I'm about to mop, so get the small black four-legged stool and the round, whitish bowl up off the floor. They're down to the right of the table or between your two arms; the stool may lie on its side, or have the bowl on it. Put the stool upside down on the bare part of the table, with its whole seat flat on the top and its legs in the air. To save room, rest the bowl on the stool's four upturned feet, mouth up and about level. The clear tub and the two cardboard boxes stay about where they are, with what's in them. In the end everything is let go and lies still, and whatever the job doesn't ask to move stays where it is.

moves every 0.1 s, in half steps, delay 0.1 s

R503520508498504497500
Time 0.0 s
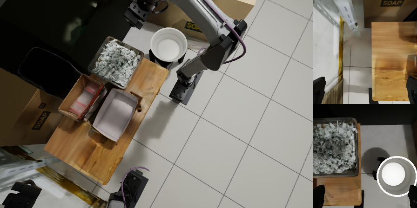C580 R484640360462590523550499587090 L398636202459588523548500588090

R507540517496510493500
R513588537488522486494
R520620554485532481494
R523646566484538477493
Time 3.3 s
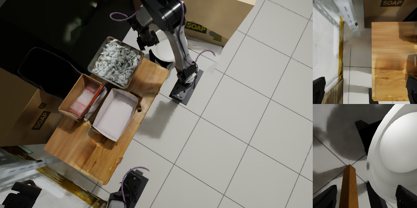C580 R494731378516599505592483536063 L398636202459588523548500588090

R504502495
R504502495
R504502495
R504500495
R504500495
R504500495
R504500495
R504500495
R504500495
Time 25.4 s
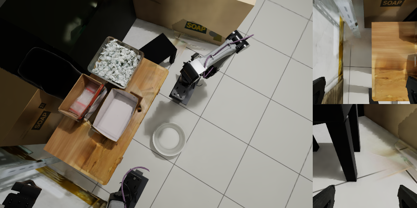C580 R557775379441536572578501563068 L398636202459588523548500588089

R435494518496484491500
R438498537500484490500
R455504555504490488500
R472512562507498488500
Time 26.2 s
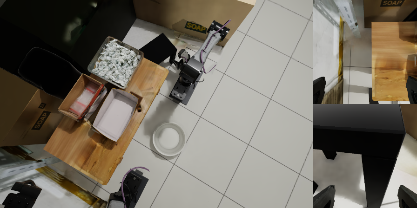C580 R535777385430537561567504574068 L398636202459588523548500588089

R495518557506512491500
R504512545504512492500
R506508534504512492500
R511504527504510492500
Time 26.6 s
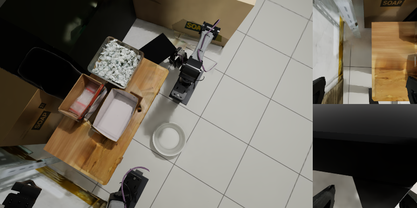C580 R531780390430537561567504574068 L398636202459588523548500588089

R512502521506508491500
R511504517504506492500
R512502514506506491500
R512504514505506489500
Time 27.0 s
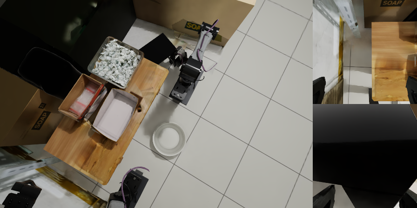C580 R531780391431537563569505573068 L398636202459588523548500588089

R511504512505504489500
R510504510503504491500
R510504510504504492500
R510504510504504492500
R510504510504504492500
R510504510504504492500
R510504510504504492500
R508502509504504492500
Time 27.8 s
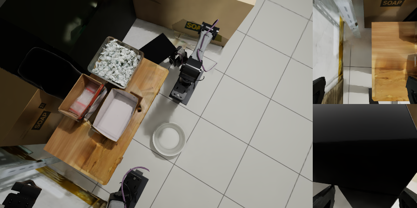C580 R531780392432538563569504572068 L398636202459588523548500588089

R506502508503502493500
R503500505
hold
hold
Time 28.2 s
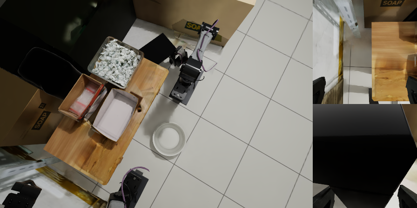C580 R532780393434539564570502571068 L398636202459588523548500588089

hold
R499498503502500499460
R499498503502500499460
R501498502502500499460
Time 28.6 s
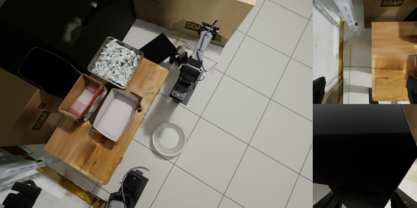C580 R532781393434539564570501571042 L398636202459588523548500588089

R500498500502500499468
R500498500502500499468
R500498500502500499468
R494472502505496504490
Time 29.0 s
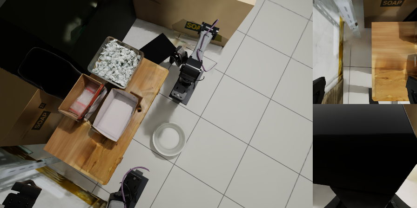C580 R532780393434539564570501571033 L398636202459588523548500588089

R489446502507492510490
R485402513509488513490
R484362530512484518490
R489332556511484519471
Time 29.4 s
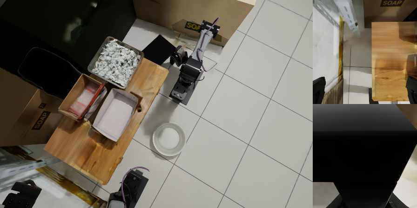C580 R531776392434540564570502571030 L398636202459588523548500588089

R496314575513484520471
R493304579508486519471
R489302570502488518490
R478304546495488518490
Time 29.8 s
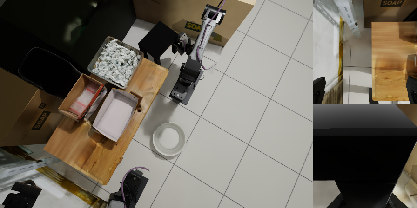C580 R533751404433537564568496573030 L398636202459588523548500588089

R475310531488492515490
R469316511486494512490
R463320496483496511490
R459324486483498511490
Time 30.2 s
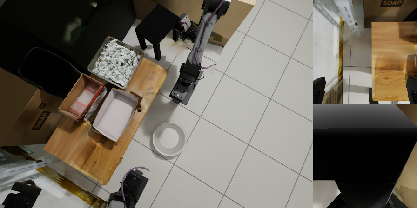C580 R531722410432539562566495575030 L398636202459588523548500588089

R454328478481498511490
R451330485478496515490
R451332495475496517490
R445330515471492522490
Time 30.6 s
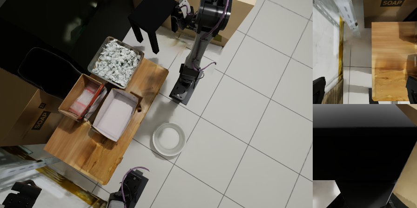C580 R525696409433543561566495575030 L398636202459588523548500588089

R444320535472490523490
R430314533470486527490
R420310521467480530490
R398320477462472533490
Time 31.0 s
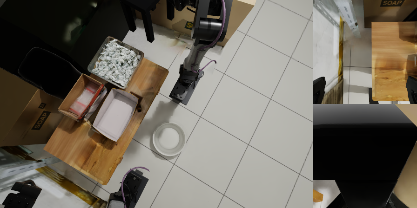C580 R517673417429547553562507578030 L398636202459588523548500588089

R384326443459464535490
R374354397453458537490
R372366364451454538490
R372376343451452538490
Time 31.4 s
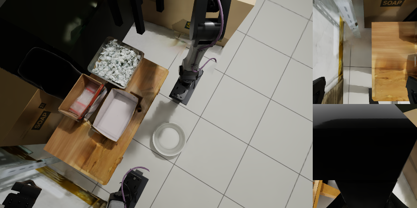C580 R502655413421551534551524582030 L398636202459588523548500588089

R377372332454452536490
R381370327458452534490 L503500522507504503500
R382372326461452531490 L509498545512510504500
R385396327461454521490 L519496596527520508500
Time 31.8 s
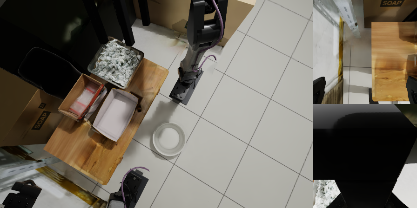C580 R483650392416554504533546582030 L398637203459588524549499587089

R390418330463458513490 L528492638542526512500
R402440337465464505490 L533484666552530516494
R416454347470470499490 L528476677559532516494
R440464369478478496490 L523468680562530516494
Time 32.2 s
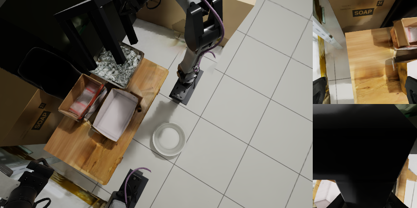C580 R465648367422557474518560578030 L404639223462581544563489577086

R457470387482484495490 L524466682564530517500
R478472418486492500490 L533460678568530519500
R488470443489496502490 L543452674571530519500
R495458467493500512490 L548444661575530522500
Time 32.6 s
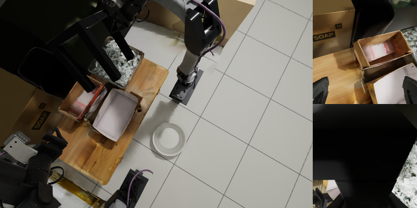C580 R459653351433564462519564574030 L411641250469566569577474559082

R494446480497500517490 L552434651575528522500
R492440481498498523490 L551432637573526523494
R490436482498496526490 L552430627572524521494
R489434481499494527490 L546438607563522518495
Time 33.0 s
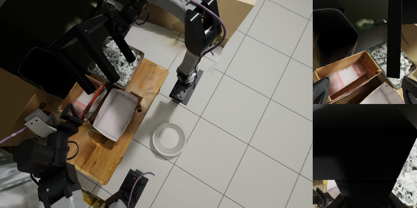C580 R459655350436567463525564573030 L421639272479541589587466536078

R489434481499494527490 L538444588556518515500
R489434481499494527490 L527444561545512513500
R489434481499494527490 L521450541538508510500
R489434481499494527490 L511458524527506508500
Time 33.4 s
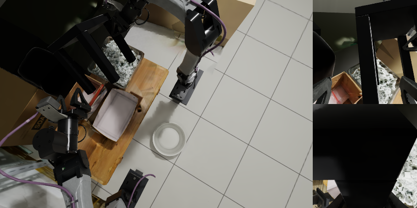C580 R459655350436567463525564573030 L427636285486521597591465521075

R489434481499494527490 L505470514518502505500
R488438482499492527490 L503482508512502504500
R487450485496492522490 L503488505508502502500
R485464486492492517490 L503494505506502501500
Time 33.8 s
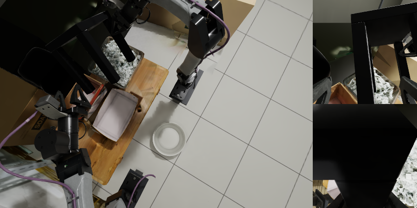C580 R460651349433565465522563575030 L428633287486513598592466517075

R487470487491494516490 L503498505
R486470490493494514490 L503498505
R486470490493494514490 L503498505
R488472489493492514490 L503498505
R488472489493494514490 L503498505
R488472489493494514490 L503498505
R488472489493494514490 L504498502
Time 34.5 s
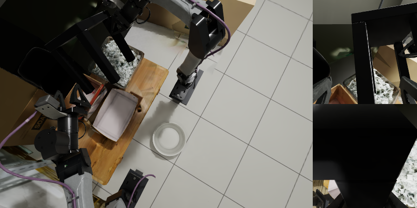C580 R460650349432565465522563575030 L428632287486512598593466517075

R488472489493492514490 L504498502
R488472489493492514490
R488472489493494514490
R487474492493494514490
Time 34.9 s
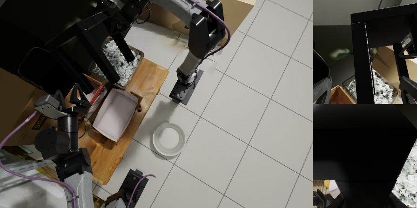C580 R459650349432564464521564574030 L428632287486511599593466516075

R487474492495494513490
R489476491495494513490
R490476492493494512490
R490476492493494512490
R490476492493494512490
R490476492493494512490
R490476492493494512490
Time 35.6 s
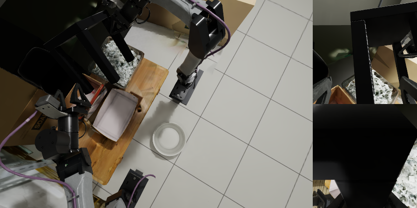C580 R459649349431563464520564574030 L428632288487511599593466516075

R490480492495496511490
R493484493496496508490
R494486494496496508490
R494486494496496508490
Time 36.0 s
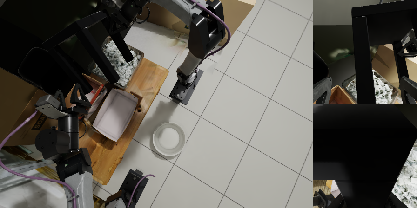C580 R459648349431562463518565574030 L428632288487511599593466516075

R494486494496496508490 L500506514501498497500
R494486494496496508490 L502512528500496493500
R494486494496496508490 L499518552501494487500
R494486494496496508490 L492512566503490486500
R494488494497496507490 L483494572506488491500
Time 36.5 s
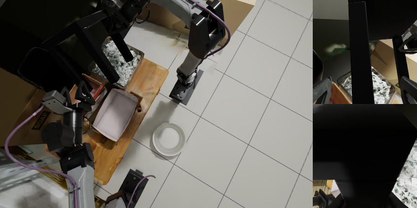C580 R459648348430561463518565574030 L431638293489515598591462516075

R496490498 L479474569509488496500
R497494499 L478462556512490499500
L478462549511492502500
L480466535509494503500
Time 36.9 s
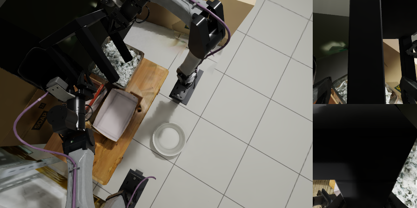C580 R458647348429559461516567573030 L430641303487516598589458518075

L484470526508494502500
L488470515507494503460
L490470510507496503460
L491474508507496503460
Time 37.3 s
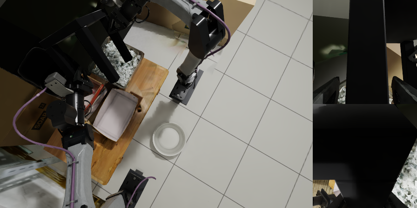C580 R458647348429559462515566574030 L429640306487514598589458518047

L489480505504496502463
R502502496493500497490 L492478506504498502470
R502504496493502497490 L492480506504498502470
R502504496493502497490 L492480506504498502470
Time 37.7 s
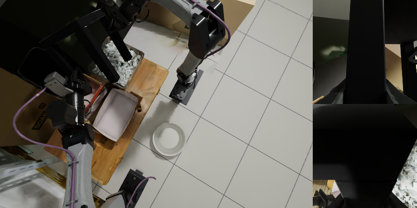C580 R458646348429559462514565575030 L428639306485513598589458519030

R502504496493500497490 L492480506
R502504496493500497490 L492480506
R501504494493500497490 L492480506
R501504494493500497490 L492480506
R501506494493500497490 L493482504
R500506493493500497490 L495484503
R500506493495500496490 L496486501
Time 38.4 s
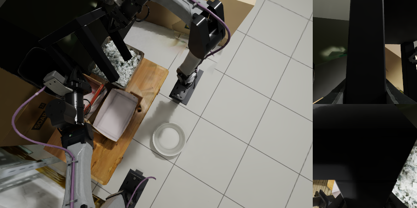C580 R458646349428559463514565575030 L428639307486513598589458519030

R500506493495500496490 L494486502
R500508493495500496490 L496484501
R500508493495500496490 L496484501
R500506493495500496490 L497486502
R502508492495500496490 L496486501
R500508493495500496490 L496486501
R500508493495500496490 L496486501
R500506493495500496490 L497486502
R500508493495500496490 L496486501
R500508493495500496490 L496486501
R502508492495500496490 L497486502
R502508492495500496490 L497486502
R500508493495500496490 L497486502
R502508492495500496490 L497486502
R502508492495500496490 L497486502
R502508492495500496490 L497486502
R502508492495500496540 L497486502
R502508492495500496540 L498488501
R503510493497500495540 L497486499
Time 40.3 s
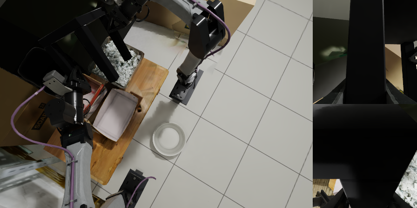C580 R457645348427556461512567573052 L428640307486515598588458519030

R506522506502504489513 L499470498508498504490
R507524507505504489508 L501468497509498506490
R508528512507506486500 L501466497509498506490
R508530512507506486500 L501466497511500505490
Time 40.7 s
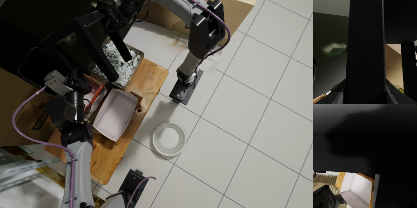C580 R457643346427553457509570571080 L427641307485517598588457521030

R508530512507506486500 L501468497511500505490
R508530512507506486500 L501468497511500505490
R521534520508508480500 L501468497511500505490
R535538527508508473500 L501466497511500505490
R557520538508508473500 L493412486521502513490
R577504547508506476500 L485358474530504519490
R585496547505504479500 L480308446527510530490
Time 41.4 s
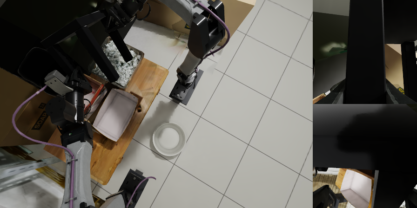C580 R460640349427554459511569571080 L428641308486517598588457520030

R584498535499500481500 L473262414527516537490
R564524512490498485500 L487248395521524549490
R549544498482498491500 L509256392512532557490
R534554489480498492500 L543318413497538563490
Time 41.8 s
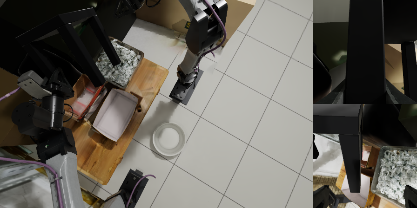C580 R468632355423550461508569572080 L418622299486518597593469519030

R525556490482500491500 L560392435478542563490
R521548495491500487500 L567466452463540559490
R520548501496502483500 L562508460453536559490
R521548503498502479500 L557522459452532557490
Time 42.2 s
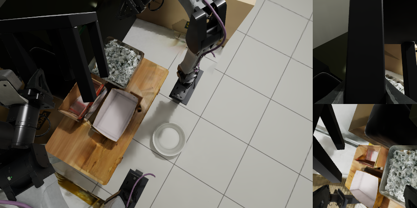C580 R469633353421541456503575566080 L422602290495524597600500506030

R522550504500502478500 L555522453453532559490
R522552504500502476500 L556512433455530559490
R522552504500502476500 L555500417458528562490
R522552504500502476500 L551496405460528563490
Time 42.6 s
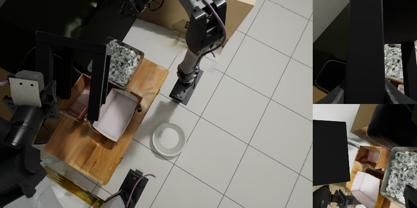C580 R469632353420540455501576565080 L428606284497549587596526489030

R522552504500502476500 L548496395460528563490
R522554504499502474500 L540498388459528564490
R522554504499502474500 L534496383460526566490
R522554504499502474500 L526490381464528568490
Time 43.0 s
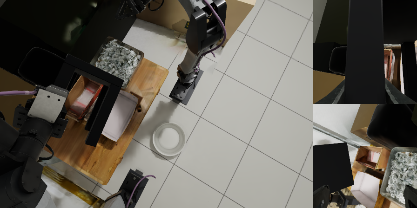C580 R469632353420540455501576566080 L433609272490567573582548468030

R522554504499502474500 L518488384467528568490
R522554504499504474500 L508494393465530570490
R522554504499504474500 L500502403463530571490
R522554504499504474500 L492520416458530567490
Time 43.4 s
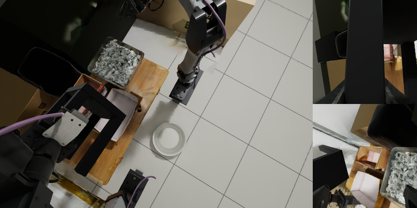C580 R469632353420540455501575566080 L436609258476575561557562446030

R521552505499504474500 L484538424451528567490
R521552505499504474500 L478558432443526563490
R521548505502502474500 L475568437439524563490
R519546507502502474500 L473578439435524561490
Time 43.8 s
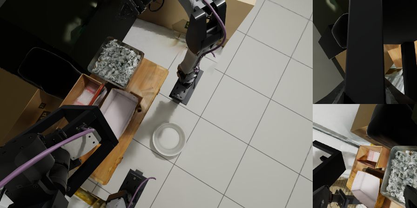C580 R469633352420540455501576565080 L436616250462580547529559425030

R519546507503502476500 L473582439433522562490
R519546507503502476500 L476586436433524562490
R519546507503502476500 L477588438434526564490
R519546507503502476500 L484592434438532566490
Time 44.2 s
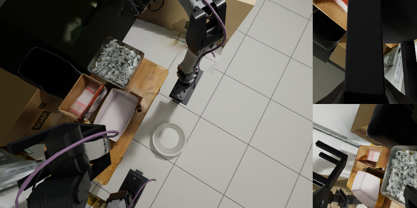C580 R469633352420540455501576565080 L436633244449582527505534406030

R519546507503502476500 L489592430441536569490
R519546507503502476500 L497592427451542570490
R518544505503502476500 L501590430459546571490
R513538505504500481500 L498576436473544564490
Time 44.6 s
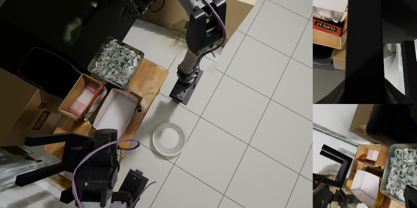C580 R470634353421542455504577564080 L441653237436574521478508403030

R511528505504500485500 L495560446483540557490
R509524506504500488500 L485530460490530550490
R507522507504500488500 L478514467493520546490
R506522506504500488500 L469496472492510542490
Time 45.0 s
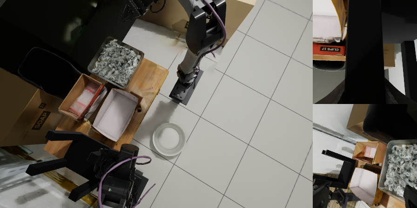C580 R471636352422544455506576564080 L447667232433566533457502410030

R506522506504500488500 L464488471488504539490
R504520507502500489500 L462484468486500536490
R504520507503500491500 L462484465485500534490
R504520507503500491500 L462484465485500534490
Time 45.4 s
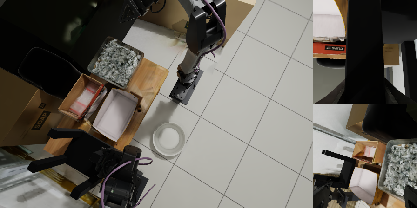C580 R471636352422544455506576564080 L447668233433564537454503411030

R504520507503500491500 L463486463483500536490
R504520507503500491500 L463486463483500536490
R504520507503500491500 L463486463482498534490
R503518505503500491500 L463488463482498534490
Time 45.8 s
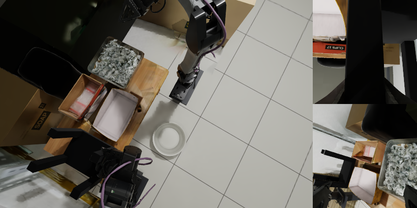C580 R471636353423545455507576565080 L447667233432563538454503411030

R503514505502500492500 L463488463482498534490
R501510502 L463488463484498533490
R501506502 L463488463484498533490
L463486463482498534490
